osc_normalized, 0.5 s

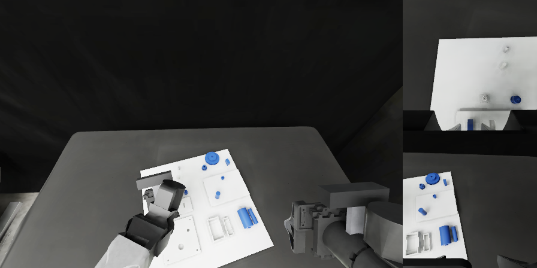R 338 -250 213, 73 0 -69, 1 -100 2, 74. L 440 99 49, 64 17 -75, 23 -97 -3, 29. Camera 269 -7 642, 63 -4 -77, -6 -100 1

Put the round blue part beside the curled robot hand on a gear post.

[0.000, 0.000, 0.000, 0.000, 0.000, 0.000, -1.00, 0.137, -0.129, 0.160, -0.018, -0.064, -0.105, 0.23]
